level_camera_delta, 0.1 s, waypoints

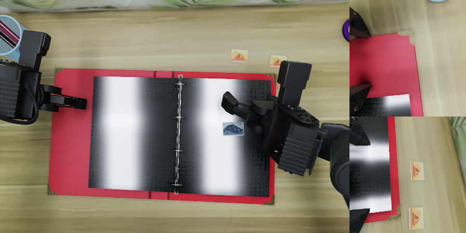R 149 706 90, -18 88 44, 97 22 -4, 102. L -304 717 78, 5 100 2, 99 -5 -15, 81. Camera 720, -4 100 6, 100 4 0

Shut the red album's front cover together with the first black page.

R492497501500499502498 L508496498500501497499
